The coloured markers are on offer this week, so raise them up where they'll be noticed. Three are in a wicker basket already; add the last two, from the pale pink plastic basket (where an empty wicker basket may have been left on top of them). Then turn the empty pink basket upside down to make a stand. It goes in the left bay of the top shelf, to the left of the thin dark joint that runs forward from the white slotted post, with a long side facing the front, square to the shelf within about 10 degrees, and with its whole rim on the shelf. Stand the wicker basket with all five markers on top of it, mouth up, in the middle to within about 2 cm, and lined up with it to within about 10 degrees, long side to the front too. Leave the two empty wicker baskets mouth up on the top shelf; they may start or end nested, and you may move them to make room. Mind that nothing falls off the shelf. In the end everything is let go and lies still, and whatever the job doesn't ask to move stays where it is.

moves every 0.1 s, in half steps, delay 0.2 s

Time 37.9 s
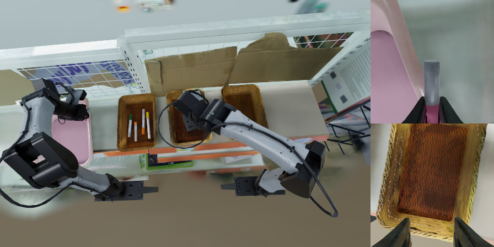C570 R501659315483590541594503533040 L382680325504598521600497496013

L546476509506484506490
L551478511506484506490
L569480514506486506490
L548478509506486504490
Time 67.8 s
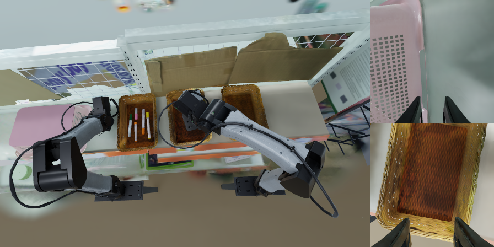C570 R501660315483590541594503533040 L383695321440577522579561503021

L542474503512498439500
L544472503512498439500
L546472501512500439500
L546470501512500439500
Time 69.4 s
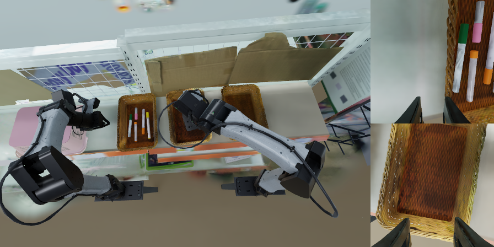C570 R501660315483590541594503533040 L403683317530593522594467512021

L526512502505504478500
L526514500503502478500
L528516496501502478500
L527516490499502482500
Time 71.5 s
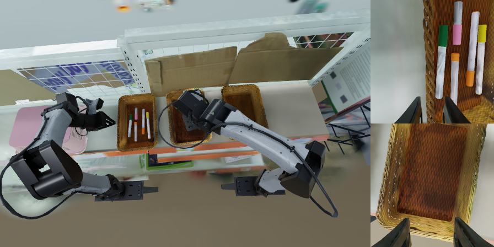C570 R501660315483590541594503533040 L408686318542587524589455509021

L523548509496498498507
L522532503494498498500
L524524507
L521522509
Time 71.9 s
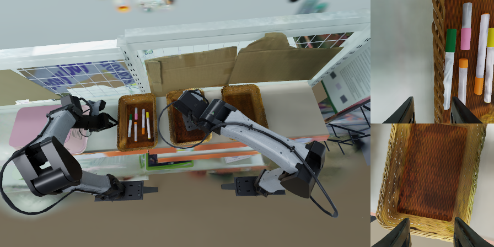C570 R501660315483590541594503533040 L409692319542587525589455510033

L522524507
L520522505
L518518505
L518518505
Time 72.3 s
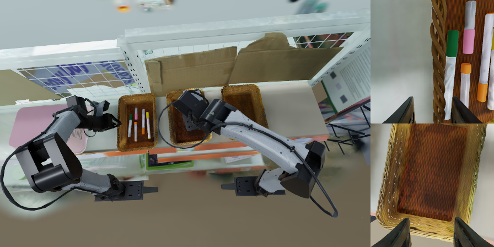C570 R501660315483590541594503533040 L411696320542587525589455509033

L518516505
L518516505
L514514503
L512508503
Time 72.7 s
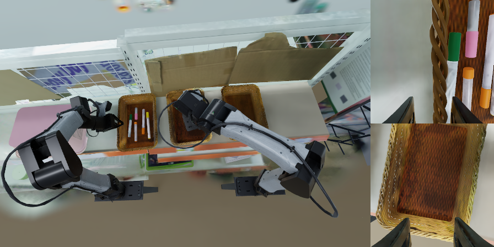C570 R501660315483590541594503533040 L412698321542587525589454509033

L510504503
L510502503
L508502502
L508502502
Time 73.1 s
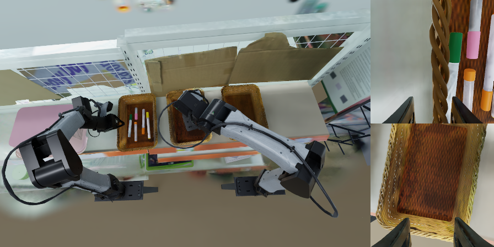C570 R501660315483590541594503533040 L413699321542587525588454510033

L506502500
hold
hold
hold
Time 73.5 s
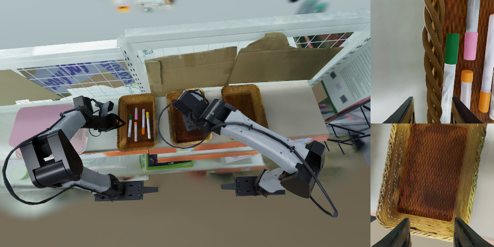C570 R501660315483590541594503533040 L414699322542587524588454510033

hold
hold
L500500500502500500467
L500500502502500500467
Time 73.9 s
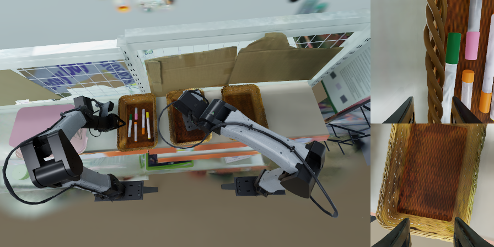C570 R501660315483590541594503533040 L414700321542588524589455511033

L500498500500500500489
L498498500500500500494
L498498500500500500494
L498498500500500500494
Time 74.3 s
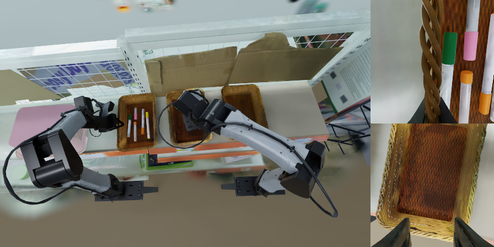C570 R501660315483590541594503533040 L414700322542587524588454510007

L484454495
L473410490500498500494
L447380487506488502494
L420364499520478507494
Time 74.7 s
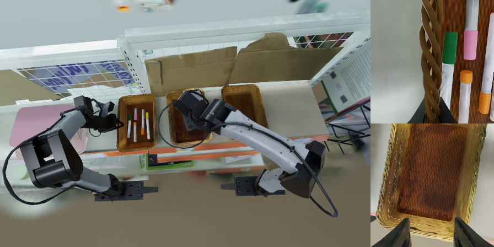C570 R501660315483590541594503533040 L415697317544588517587454515008

L412382499526472508494
L419406489522470505494
L433430484516472503494
L433434482516472503494
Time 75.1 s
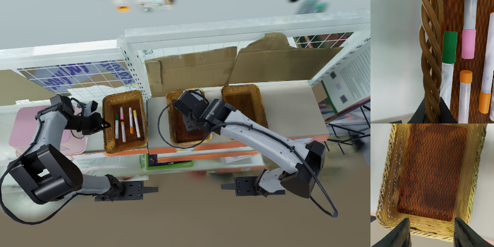C570 R501660315483590541594503533040 L402682313538589525585456528008

L429432482518468505494
L435434488518472507494
L433436488518468507494
L427440485516462505494
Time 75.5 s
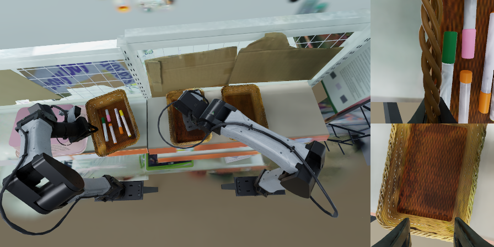C570 R501660315483590541594503533040 L392677307532589531579456543008

L440446490514468505494
L438446492514466505494
L430446490514460505494
L417448489514452505494
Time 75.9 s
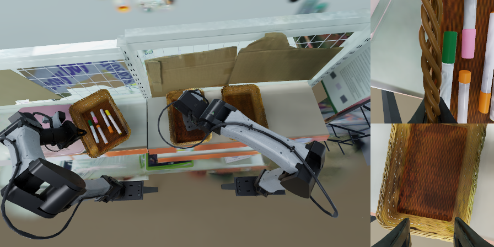C570 R501660315483590541594503533040 L384674303526589536571457555008

L414452493514448507494
L412456499512448507494
L412460499512446505494
L408464500510446505494
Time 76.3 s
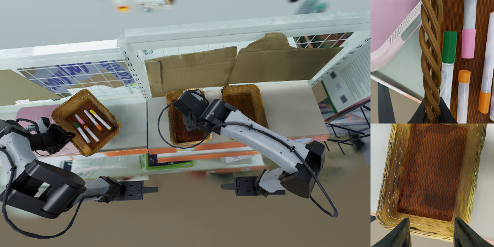C570 R501660315483590541594503533040 L372672299515589542555457571007

L408470500510446503494
L404474500508444500494
L400474500508444500494
L396472500508444502494
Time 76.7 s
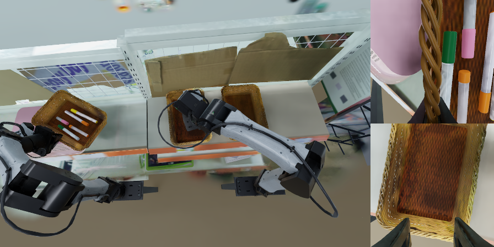C570 R501660315483590541594503533040 L359671298501589545535457583007

L394472499508444502494
L418472499508458502494
L416474501508460502494
L414474503508460504494
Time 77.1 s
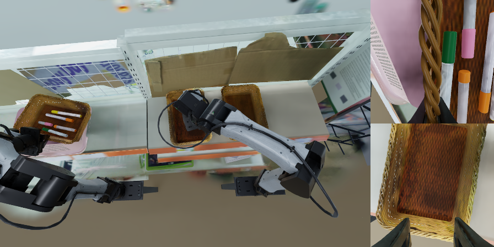C570 R501660315483590541594503533040 L345672298490589543513458590007

L412474503508462506494
L430488500508470506494
L444496499508480506494
L454500499506486506494
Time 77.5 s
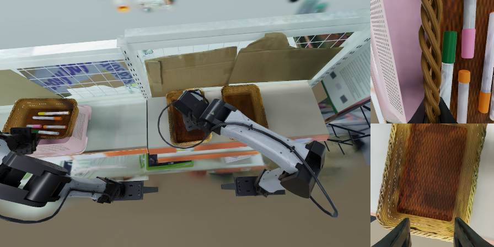C570 R501660315483590541594503533040 L335673298482589541498458591007

L464504498506488504494
L468502498506490504494
L474504496506492502494
L478508495504494500494
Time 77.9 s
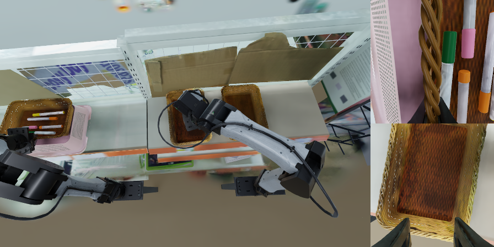C570 R501660315483590541594503533040 L331675299478589541494457590007

L480510495504494500494
L480510495504494500494
L482508495504494500494
L484504493504494500494
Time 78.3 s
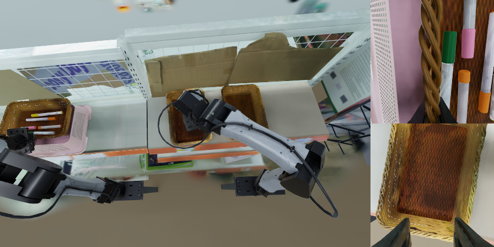C570 R501660315483590541594503533040 L329678299478588541492456590007

L487502491
L489502491
L489502491
L489502491
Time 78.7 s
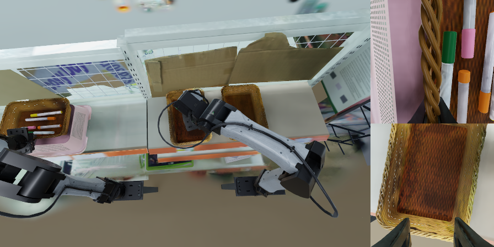C570 R501660315483590541594503533040 L328678299477588541492456589007

L489502491
L492502494
L496500498
hold
hold
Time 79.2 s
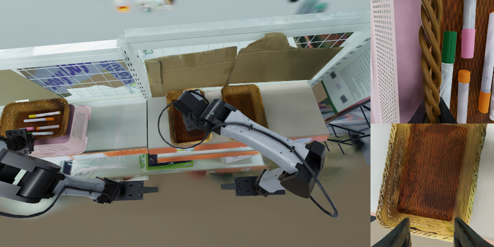C570 R501660315483590541594503533040 L327678298476588542490455589007

hold
L498500500500500500528
L500500500500500500528
L500500500500500500518
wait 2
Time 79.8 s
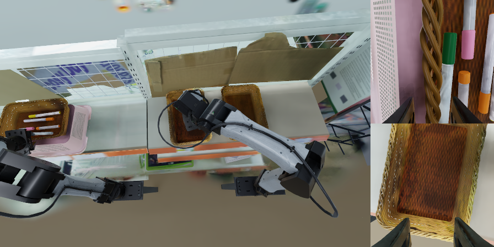C570 R501660315483590541594503533040 L327678298476588542490455589034

hold
L513466479
L527432458
L534434440
L530436438505504516500
L538462438503508516500
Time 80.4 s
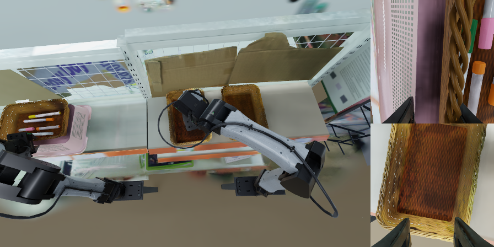C570 R501660315483590541594503533040 L331676292481590539484458589034

L543516457502510508500
L536550474500510506500
L531562488500510504500
L529564492500508504500
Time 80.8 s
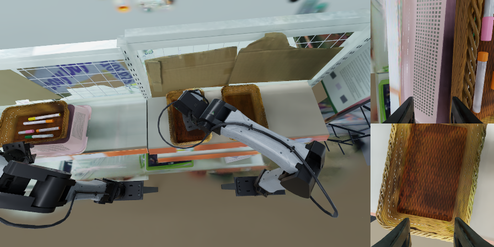C570 R501660315483590541594503533040 L335677283476588541486455588034

L520558495502506506500
L520552497502506504500
L518542499500506502500
L513532509
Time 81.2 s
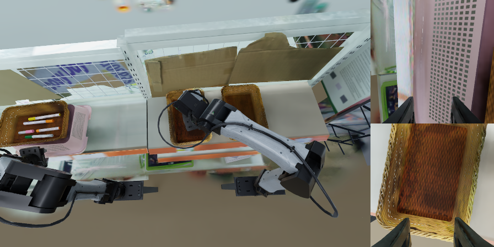C570 R501660315483590541594503533040 L338689282475588541488455589034

L509528517
L511528521
L513524521
L515518519
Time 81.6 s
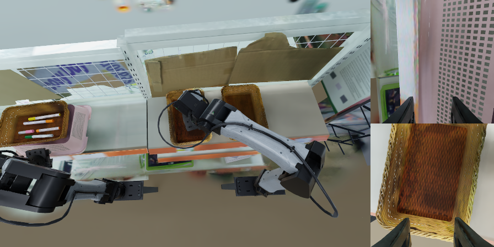C570 R501660315483590541594503533040 L338694283474587542489455588034

L511512519
L509508521
L509506523
L507504522
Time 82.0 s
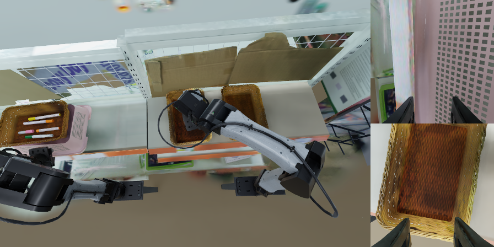C570 R501660315483590541594503533040 L339696285475587542489454588034

L503502518
L503500516
L503498514
L503498514
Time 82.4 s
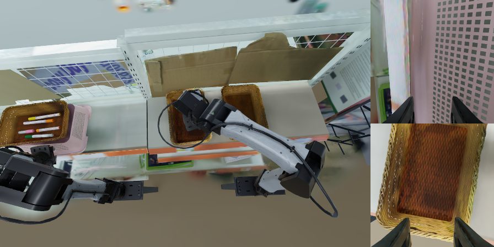C570 R501660315483590541594503533040 L339696286476588541488455589034

L501496512
L501496512
L501496510
L500496508
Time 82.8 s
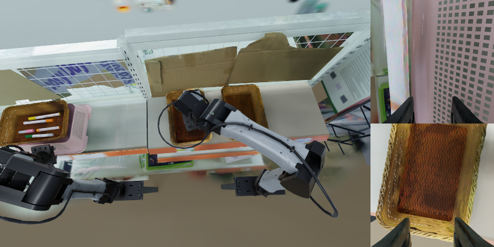C570 R501660315483590541594503533040 L340696287476588541489456589034

L498496506
L498496504
L496496502
L496496502
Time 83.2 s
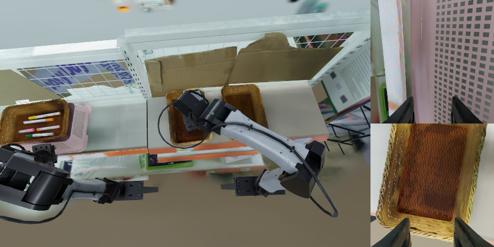C570 R501660315483590541594503533040 L340697288476588541490456589034

L496496502
L496496502
L496496502
L496496502
L498498500
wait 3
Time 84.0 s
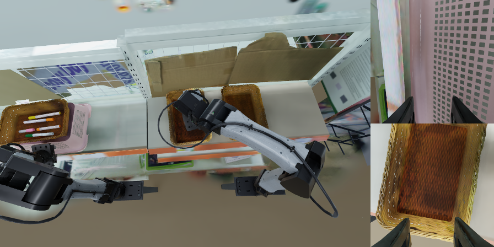C570 R501660315483590541594503533040 L340696288476588541490456589034

L491488477
L485474455
L463448458
L442426468
L427412485504504506500
L427418487502504504500
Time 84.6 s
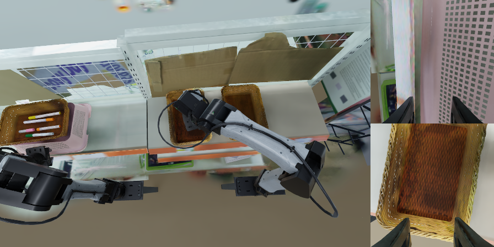C570 R501660315483590541594503533040 L335689284477589540488456589034

L446446497
L463468508
L486488507
L497500512
